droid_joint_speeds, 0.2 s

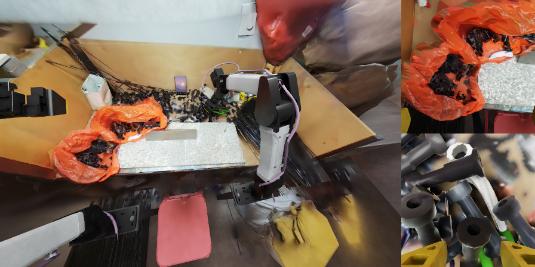R joints 10 127 98 -41 -4 -31, 495 -200 46, 33 12 -94, 64 -76 12, 42. L joints 13 77 96 -83 5 11, 274 342 308, 46 0 -89, 1 -100 0, 94. Camera 8 -6 550, 51 -16 -85, -18 -98 8

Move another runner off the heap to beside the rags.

[0.00, 0.00, -0.01, 0.01, 0.00, 0.00, 0.55, 0.00, 0.00, 0.00, 0.00, 0.00, 0.00, 0.00]
